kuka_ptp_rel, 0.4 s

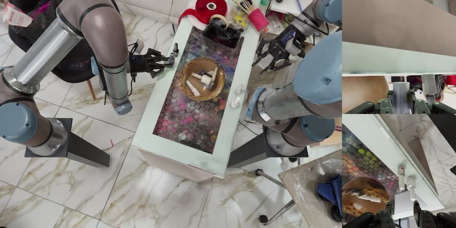R joints 64 -105 132 -77 -71 201, 233 -346 154, -41 56 -72, -81 -59 -1, 37. L joints 30 -29 127 -266 -109 7, 330 -7 40, 17 -97 -19, 98 17 4, 28. Camera -206 -8 897, 33 -1 -95, 0 -100 1

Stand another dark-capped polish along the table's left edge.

R: GRIP(37.1)
L: GRIP(0.4)
